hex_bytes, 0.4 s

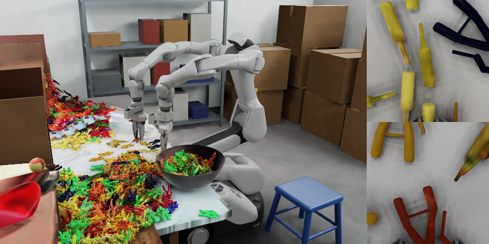R -276 818 1955, 0 100 0, -76 0 65, 38. L -111 816 1777, -4 100 2, 30 0 95, 7. Camera 833, 0 34 94, 100 0 0

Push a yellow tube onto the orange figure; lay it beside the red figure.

7B67BA6F77A48A1668BF080F7F474F7FA802809FEA
